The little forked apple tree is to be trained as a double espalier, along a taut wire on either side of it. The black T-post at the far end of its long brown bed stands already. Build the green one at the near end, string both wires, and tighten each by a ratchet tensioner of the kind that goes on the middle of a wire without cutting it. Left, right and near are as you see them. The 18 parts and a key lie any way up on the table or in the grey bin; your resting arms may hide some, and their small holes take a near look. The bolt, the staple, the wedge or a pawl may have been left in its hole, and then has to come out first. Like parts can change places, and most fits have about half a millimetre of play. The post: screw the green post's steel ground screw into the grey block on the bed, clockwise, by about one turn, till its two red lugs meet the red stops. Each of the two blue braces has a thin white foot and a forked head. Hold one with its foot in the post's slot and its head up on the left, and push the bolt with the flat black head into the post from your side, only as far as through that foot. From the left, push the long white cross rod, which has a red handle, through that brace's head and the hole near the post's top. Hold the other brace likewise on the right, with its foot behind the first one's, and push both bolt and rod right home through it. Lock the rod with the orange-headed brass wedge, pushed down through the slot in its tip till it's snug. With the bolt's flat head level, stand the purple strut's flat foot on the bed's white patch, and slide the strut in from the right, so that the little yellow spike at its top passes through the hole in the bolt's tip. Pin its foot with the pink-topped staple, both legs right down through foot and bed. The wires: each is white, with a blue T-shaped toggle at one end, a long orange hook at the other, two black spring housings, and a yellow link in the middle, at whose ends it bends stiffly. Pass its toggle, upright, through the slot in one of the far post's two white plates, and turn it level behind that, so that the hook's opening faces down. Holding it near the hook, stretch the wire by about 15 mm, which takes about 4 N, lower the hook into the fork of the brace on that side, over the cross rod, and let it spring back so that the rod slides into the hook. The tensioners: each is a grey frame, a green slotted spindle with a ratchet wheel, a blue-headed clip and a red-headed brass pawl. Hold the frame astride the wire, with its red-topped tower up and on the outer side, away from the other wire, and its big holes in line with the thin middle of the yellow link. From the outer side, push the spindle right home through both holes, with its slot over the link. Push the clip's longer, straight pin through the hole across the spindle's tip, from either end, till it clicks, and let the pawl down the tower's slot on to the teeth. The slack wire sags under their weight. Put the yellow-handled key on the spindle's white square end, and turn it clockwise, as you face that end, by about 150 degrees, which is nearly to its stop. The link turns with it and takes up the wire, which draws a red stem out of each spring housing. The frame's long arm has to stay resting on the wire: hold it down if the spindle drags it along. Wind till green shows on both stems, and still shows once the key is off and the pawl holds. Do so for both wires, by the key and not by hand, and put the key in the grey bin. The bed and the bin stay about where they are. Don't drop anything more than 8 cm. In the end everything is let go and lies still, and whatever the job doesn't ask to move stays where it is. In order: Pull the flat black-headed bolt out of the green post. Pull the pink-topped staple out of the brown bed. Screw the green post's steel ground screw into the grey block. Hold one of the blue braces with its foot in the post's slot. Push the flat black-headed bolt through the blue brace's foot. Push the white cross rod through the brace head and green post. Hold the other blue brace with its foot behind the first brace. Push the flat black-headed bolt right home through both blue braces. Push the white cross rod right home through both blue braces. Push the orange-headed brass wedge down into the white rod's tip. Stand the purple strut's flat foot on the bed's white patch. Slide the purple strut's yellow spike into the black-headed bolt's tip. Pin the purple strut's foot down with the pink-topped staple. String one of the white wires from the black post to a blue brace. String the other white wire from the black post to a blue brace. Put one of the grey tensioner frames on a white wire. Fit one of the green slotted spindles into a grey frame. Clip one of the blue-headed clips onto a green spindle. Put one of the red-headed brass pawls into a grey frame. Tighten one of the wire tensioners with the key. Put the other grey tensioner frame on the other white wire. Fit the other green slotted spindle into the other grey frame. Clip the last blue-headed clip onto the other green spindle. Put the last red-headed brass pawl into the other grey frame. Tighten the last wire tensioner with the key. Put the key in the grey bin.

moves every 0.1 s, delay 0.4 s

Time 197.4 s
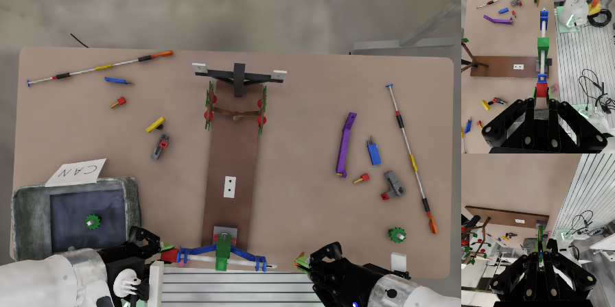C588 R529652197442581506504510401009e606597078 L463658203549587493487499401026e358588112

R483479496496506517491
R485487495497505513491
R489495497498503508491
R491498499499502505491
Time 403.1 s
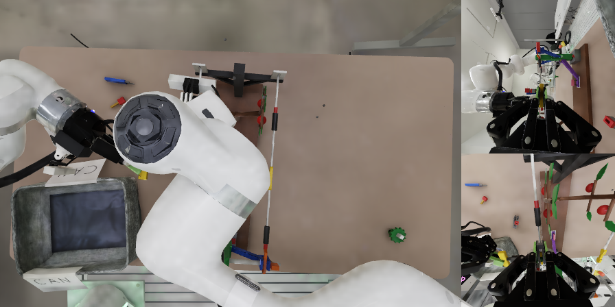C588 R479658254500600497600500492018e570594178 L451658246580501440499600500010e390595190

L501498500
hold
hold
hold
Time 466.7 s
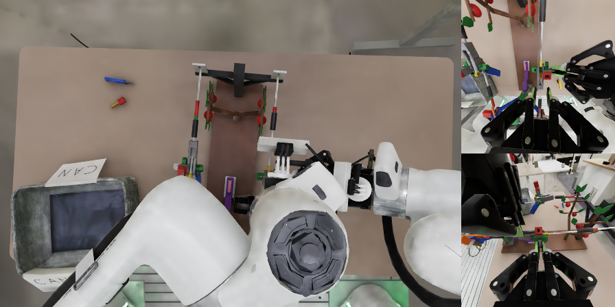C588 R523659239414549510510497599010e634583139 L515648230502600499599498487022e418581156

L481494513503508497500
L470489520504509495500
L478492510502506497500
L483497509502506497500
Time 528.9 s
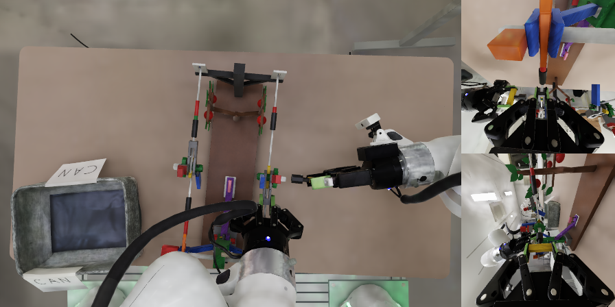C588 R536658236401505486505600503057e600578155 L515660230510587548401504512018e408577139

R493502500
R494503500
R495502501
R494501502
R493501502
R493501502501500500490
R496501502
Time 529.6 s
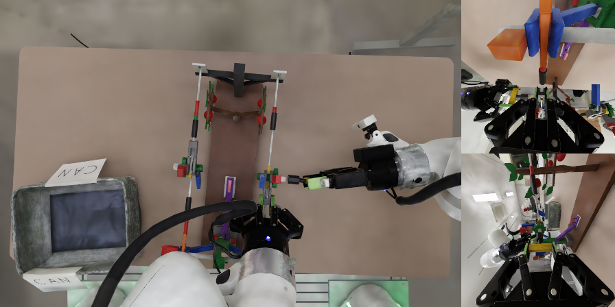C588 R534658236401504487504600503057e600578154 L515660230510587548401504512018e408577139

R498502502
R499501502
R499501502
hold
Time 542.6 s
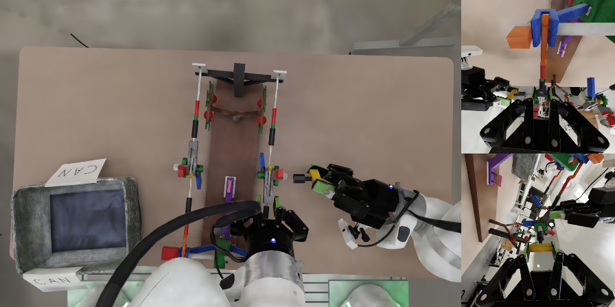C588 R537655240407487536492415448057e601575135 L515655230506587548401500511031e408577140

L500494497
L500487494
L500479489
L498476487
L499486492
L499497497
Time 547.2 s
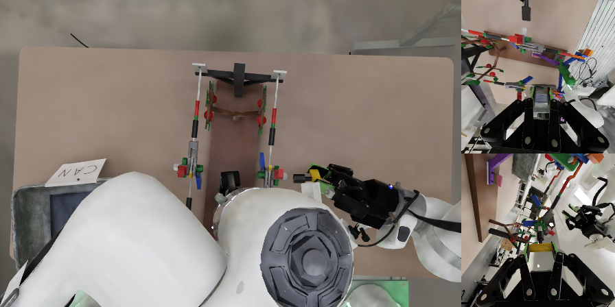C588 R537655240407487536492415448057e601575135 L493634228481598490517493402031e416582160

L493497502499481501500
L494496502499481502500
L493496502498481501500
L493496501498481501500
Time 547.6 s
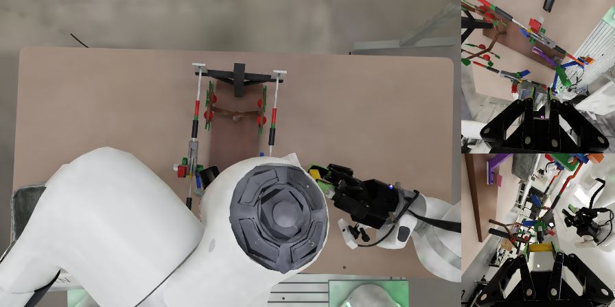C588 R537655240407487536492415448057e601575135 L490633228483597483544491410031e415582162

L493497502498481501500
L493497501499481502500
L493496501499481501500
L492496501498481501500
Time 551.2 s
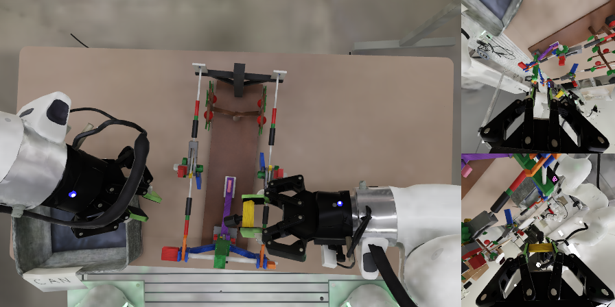C588 R498627225403526497487442419057e598577119 L465620232545582465559501580031e398576144

R480497501505498498490 L496501501496492499500
R476496501507497498490 L496501501495490498500
R467495500507497497490 L493500501495489496500
R480499502504499498490 L495500500497493499500
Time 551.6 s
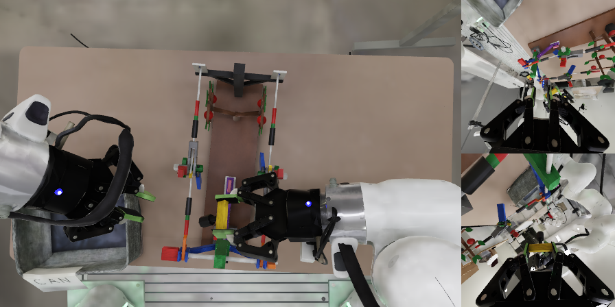C588 R487626226405530494489450414057e596576123 L463619232551579467549505587031e397576142

R489498502503499499490 L497500500496493499500
R488497501504499500490 L496501501494491498500
R482497499504498499490 L493501501494491497500
R487499501503499499490 L494501500496494498500
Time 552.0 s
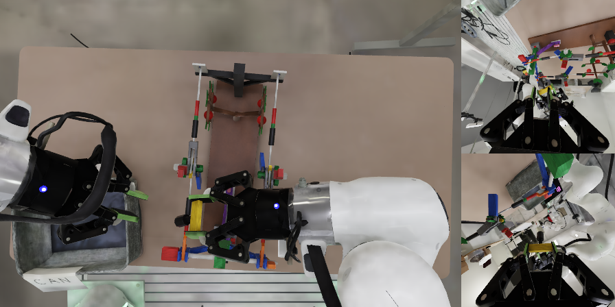C588 R478625226406534493492458410057e594575128 L461618232558575468537510592031e396576139

R492498502503500500490 L497501499495493498500
R493498501502500500490 L495502498493490497500
R491498499502500500490 L492502498494490497500
R494498501 L495501499497494498500
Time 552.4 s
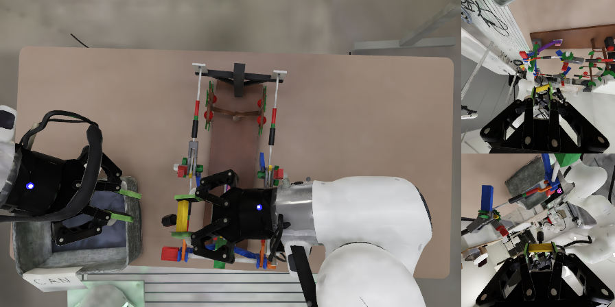C588 R473624226407535492493462408057e593575130 L459618233563571469529516595031e395576137

R498499502 L497502499495494498500
L496504499492492497500
L493505498492491496500
L496502498496494498500
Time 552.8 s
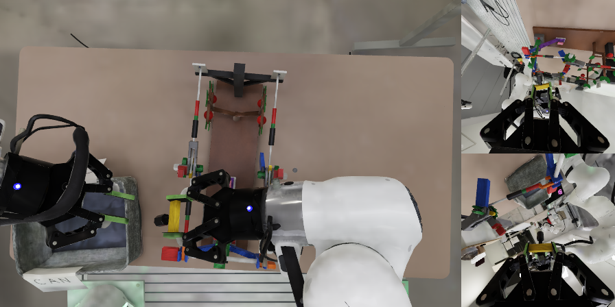C588 R470624226407535493494464407057e592575131 L457618232569566471519522596031e395576134

L499501499
hold
L500503501
L500503501
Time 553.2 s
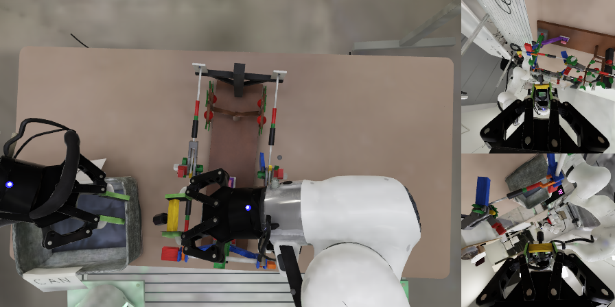C588 R470624226407535493494464407057e592575132 L455619231575560472511531595031e394576132

L500502501
hold
hold
L501504498497497499500
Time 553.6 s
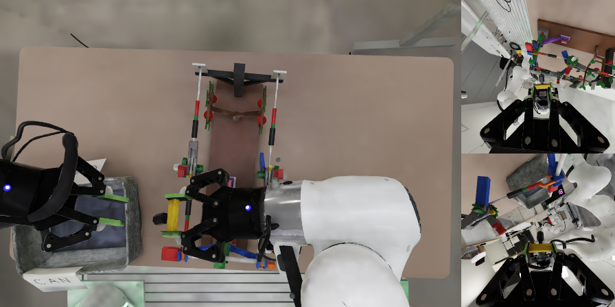C588 R470624226407535493493464407057e592575132 L455619231575560473510531595031e394576131

L503507496495495497500
L504508495495495496500
L503504496497497498500
L504501498
L506502498
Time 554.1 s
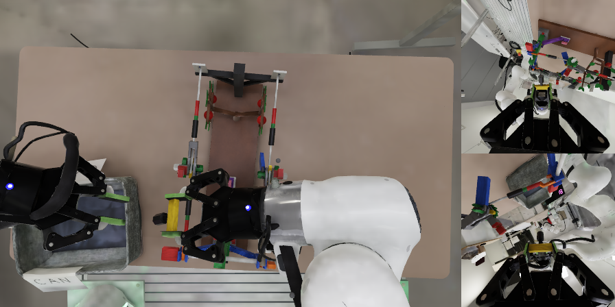C588 R470624226407535493493464407057e592575132 L456620230576559473507534594031e394576131

L507504498
L506504498
L503501499
hold
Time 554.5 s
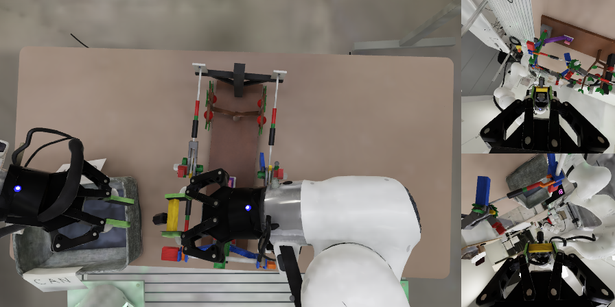C588 R470624226407535493493464407057e592575132 L458622229578557473505537593031e394576129

hold
hold
hold
hold
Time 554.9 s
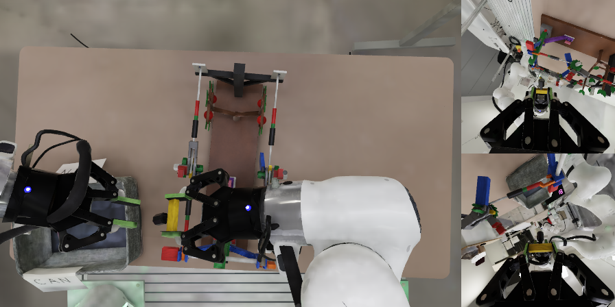C588 R470624226407535493493464407057e592575132 L459623229578557473505537593031e394576129

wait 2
L504503498
L507507496500500499500
L510509496
L509508497
L508506498500499499500
L506504498
L505504498
L505504498
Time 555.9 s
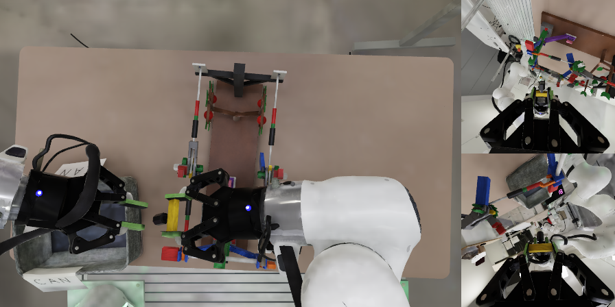C588 R470624226407535493493464407057e592575132 L462626227578556473506537593031e394576128

L506504499
L505503499
L504502499
L502501499500500500469
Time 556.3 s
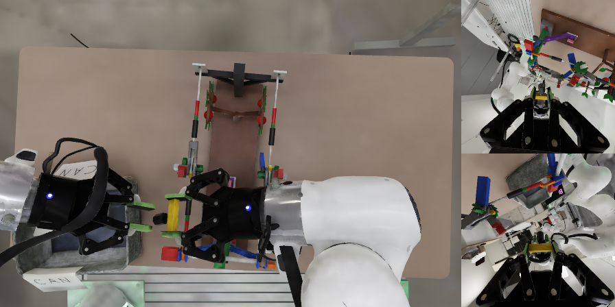C588 R470624226407535493493464407057e592575132 L464628226579555474505537593031e394576127

L501501500500500500469
L500500500500500500472
L500500500500500501481
L500500500500500501483
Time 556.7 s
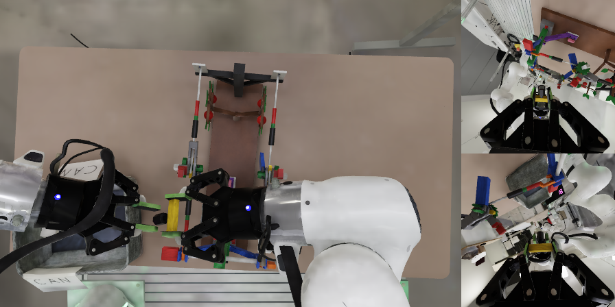C588 R470624226407535493493464407057e592575132 L466629226579555474505537593028e394576127

L500500500500500501483
L500500500500500500483
hold
hold
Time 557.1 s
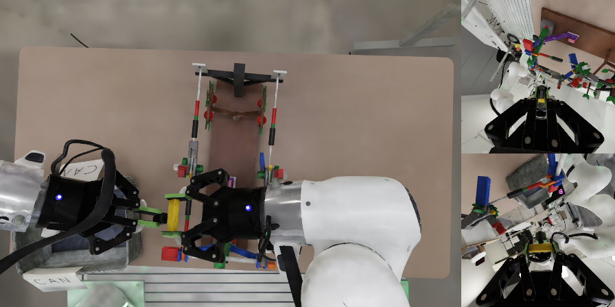C588 R470624226407535493493464407057e592575132 L466629226579555474505537593017e394576127

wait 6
R500500500500500500514
R500500500500500500514
R500500500500500500514
R500500500500500500508
hold
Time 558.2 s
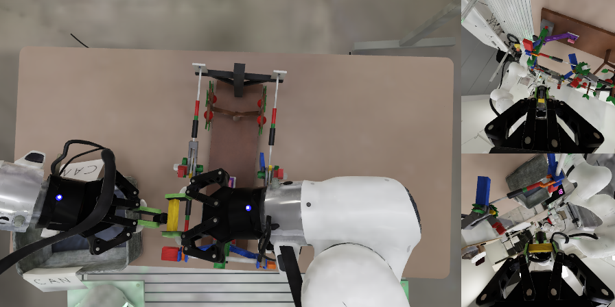C588 R470624226407535493493464407057e592575132 L466629226579555474505537593017e394576127

hold
hold
hold
hold
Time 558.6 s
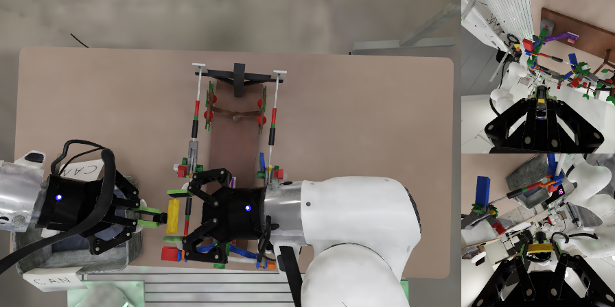C588 R470624226407535493493464407070e592575131 L466629226579555474505537593017e395576127

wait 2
R507497501
R513495502
R514495501
R511497499
R507499499
R508498500
R508498501
R508498501
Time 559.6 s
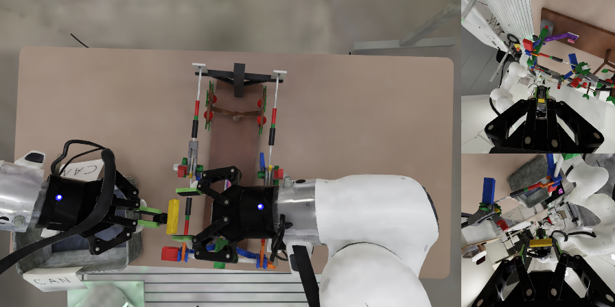C588 R474622227407535493493464407070e593575129 L466629226579555474505537593017e395576127

R508498500
R508498500
R504499499
hold
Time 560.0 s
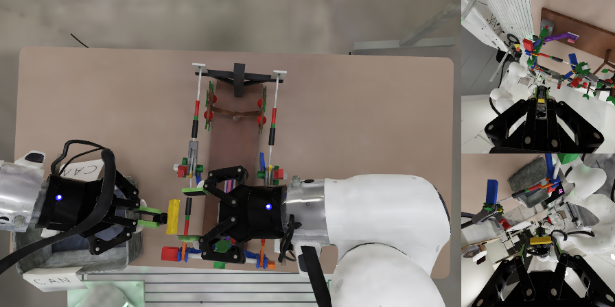C588 R477621227407535493493464407070e594575128 L466629226579555474505537593017e395576127

hold
hold
L491509498503503503490
L481518496505505505490
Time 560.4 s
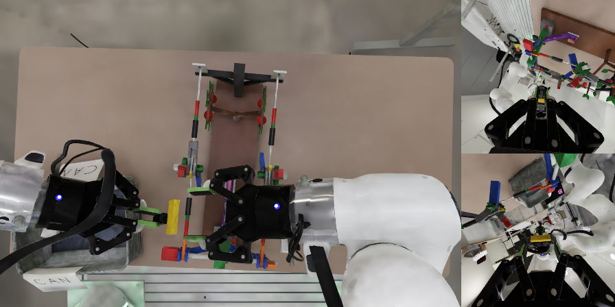C588 R479620227407535493493464407070e594576127 L466629226579555474505537593017e394576127

L473525494506506507490
L472524494506507506490
L476522493505506507490
L476522494505506507490
L474524494507507507490
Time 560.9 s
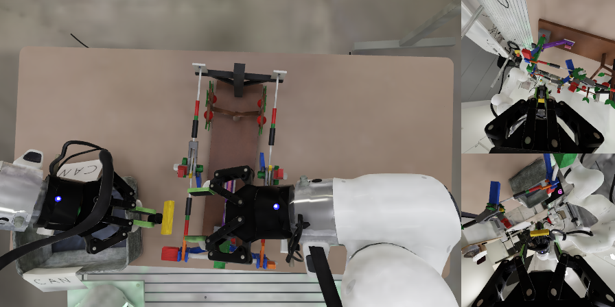C588 R479620227407535493493464407070e594576127 L460635225574561473509532594017e394576126

L473525494507507507490
L474525494506506506490
L473525494506506507490
L473525494507506507490
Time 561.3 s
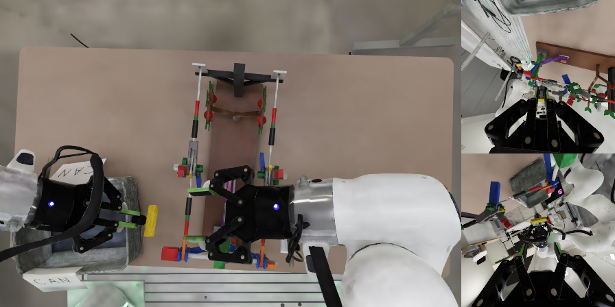C588 R479620227407535493493464407070e594576127 L448646223564571471516524596017e394576125

L473524494507507507490
L474525493507507507490
L473526494506507507490
L473525494507506507490
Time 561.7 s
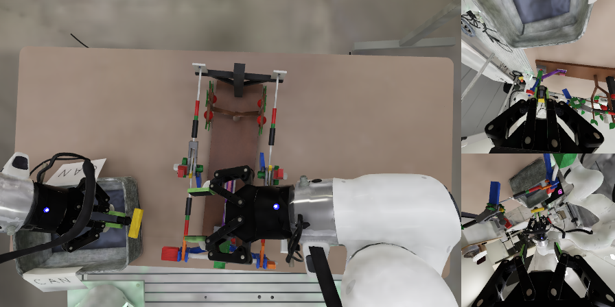C588 R479620227407535493493464407070e594576127 L438655221556578472522518596017e394577123

L473524495507507507490
L473525494507507507490
L474525494506507507490
L473525494507506507490
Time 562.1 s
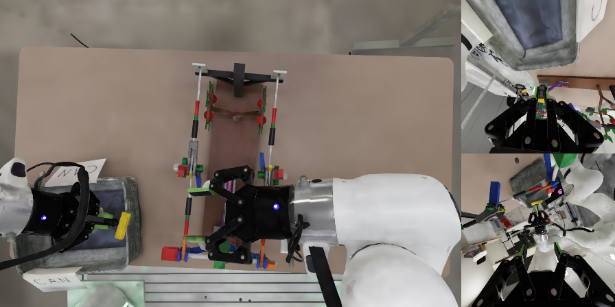C588 R479620227407535493493464407070e594576127 L428666219545586475531512594017e394577120

L473524494507506507490
L473525494507507507490
L473526495506507508490
L473526495506507508490
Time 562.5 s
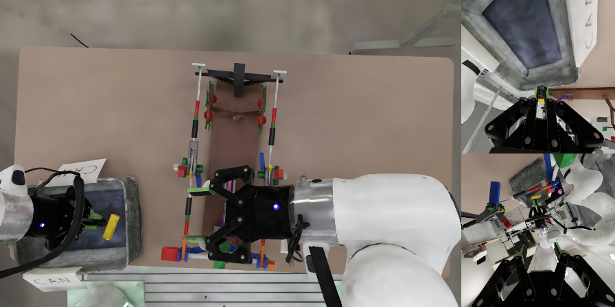C588 R479620227407535493493464407070e594576127 L417676217534592479539506592017e394578117

L475526495507507507490
L477526495507507506490
L480524496506506506490
L486521497504504504490
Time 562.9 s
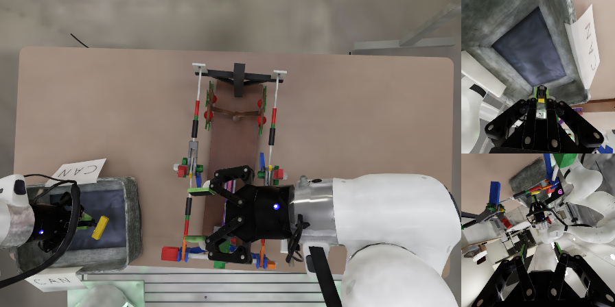C588 R479620227407535493493464407070e594576127 L405688215521597486549502587017e395579113

L491518499503502503490
L494516499
L495511501
L498508501
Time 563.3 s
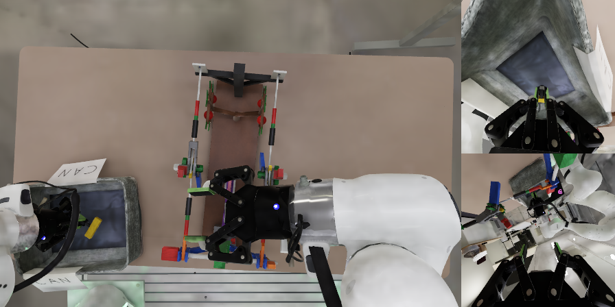C588 R479620227407535493493464407070e594576127 L398697213514599491555499584017e395580112

L498507502
L499508501
L499508501
L500508501
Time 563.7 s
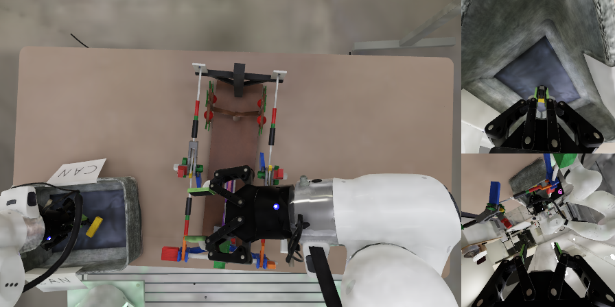C588 R479620227407535493493464407070e594576127 L397701213513599492555499583017e395579113

L500508501
L500508501
L500504501
L500504501
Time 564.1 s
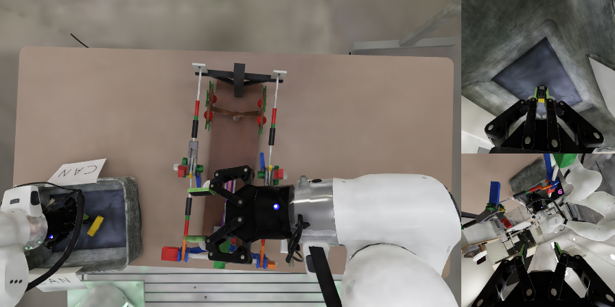C588 R479620227407535493493464407070e594576127 L396704213513599492555500583017e395578115

L500504501
L500504501
L500504501
L500504501
L500504501
L500504501
L500504501
L500504501
L500504501
L500504501
L500504500
L500504500501501500515
L500504500501501500515
L500504500501501500515
L500502501500501500508
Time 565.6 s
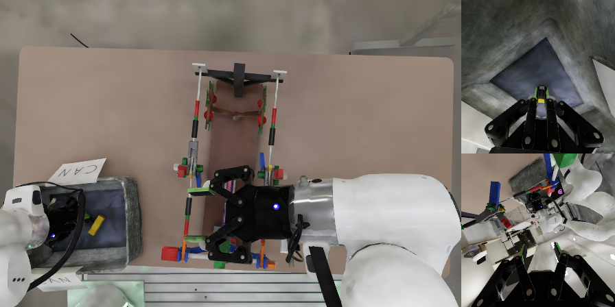C588 R479620227407535493493464407070e594576127 L396705213513599492555499584017e395578117

L500499502
hold
hold
hold
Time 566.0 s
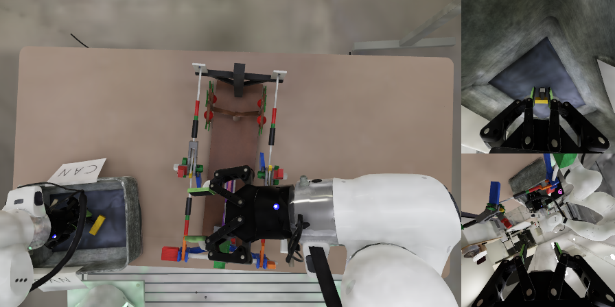C588 R479620227407535493493464407070e594576127 L396707213513599493556499583032e395578117

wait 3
L499491500
L499483501500499500500
L498475501
L496474500
L497485500
